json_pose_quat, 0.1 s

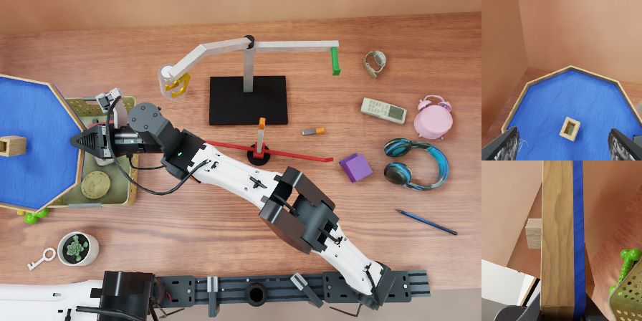R 300 362 246, 3 100 -6, 44 -6 -90, 18. L 174 487 428, 94 19 -28, 20 -98 2, 59. Camera 33 31 895, 32 0 -95, -2 -100 -1
{"right": {"position": [0.300, 0.362, 0.246], "rotation": [0.667, -0.711, -0.153, -0.165], "gripper": 0.018}, "left": {"position": [0.174, 0.487, 0.428], "rotation": [0.053, -0.796, -0.087, -0.597], "gripper": 0.059}}

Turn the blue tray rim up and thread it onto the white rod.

{"right": {"position": [0.292, 0.359, 0.273], "rotation": [0.707, -0.707, -0.011, -0.001], "gripper": 0.000}, "left": {"position": [0.174, 0.486, 0.428], "gripper": 0.060}}
